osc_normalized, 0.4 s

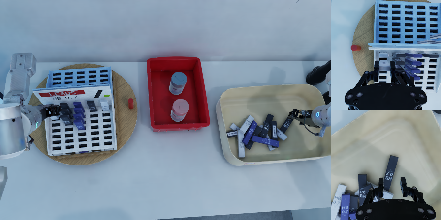R 570 -307 75, 26 -11 -96, -42 -91 -1, 31. L 567 435 179, 50 4 -87, 9 -100 0, 19. Camera 300 203 868, 35 -10 -93, -3 -99 10

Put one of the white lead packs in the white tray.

[0.019, 0.001, -0.063, 0.008, 0.012, -0.017, 0.11, 0.000, 0.000, 0.000, 0.000, 0.000, 0.000, 0.81]
